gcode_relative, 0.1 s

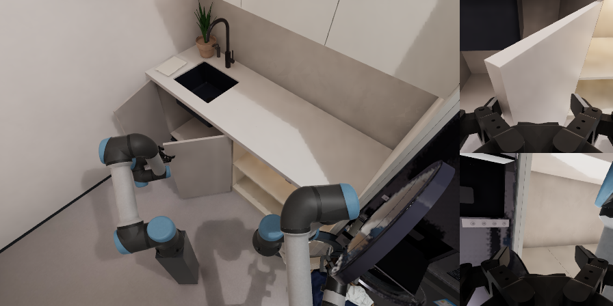R -135 -507 1050, 91 -39 11, 40 90 -15, 85. L 614 334 730, 60 -67 -44, -75 -67 0, 85. Camera -414 -53 2114, 59 -1 -81, -1 -100 0

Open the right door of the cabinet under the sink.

T2 G91 G1 X-6.1 Y-1.0 Z-0.1 A-0.2 B0.0 C0.6 S84.9
